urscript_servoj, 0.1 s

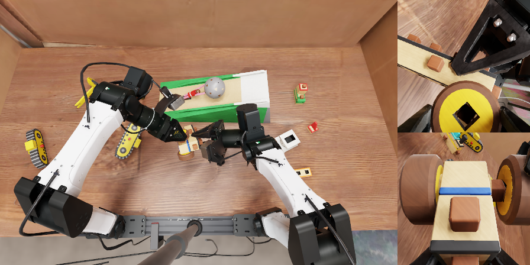R joints 15 80 42 -10 -60 -92, 262 -27 173, 11 92 -37, 69 19 70, 31. L joints -21 97 87 -73 46 13, 265 25 221, -17 -71 -69, -52 -53 67, 51. Camera 53 -33 850, 33 0 -95, -1 -100 0
servoj([0.2666, 1.3876, 0.7308, -0.1796, -1.0508, -1.5974]) # right
rq_move(164) # right
servoj([-0.3604, 1.6938, 1.5260, -1.2814, 0.8048, 0.2206]) # left
rq_move(106) # left

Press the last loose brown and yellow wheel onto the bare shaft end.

servoj([0.2676, 1.3866, 0.7317, -0.1553, -1.0619, -1.5721]) # right
rq_move(255) # right
servoj([-0.3578, 1.6880, 1.5191, -1.2721, 0.8099, 0.2231]) # left
rq_move(228) # left
